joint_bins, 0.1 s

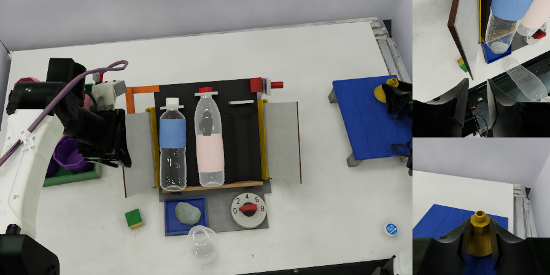R joints -32 121 47 80 -45 4, 468 -456 116, 97 22 8, 22 -98 1, 29. L joints -7 102 96 -75 23 4, 314 206 185, 10 -39 -91, -24 -90 36, 30. Camera 5 46 888, 43 -3 -90, -10 -99 -2

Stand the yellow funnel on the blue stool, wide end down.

128 128 127 131 129 128 176 128 128 128 128 128 128 88
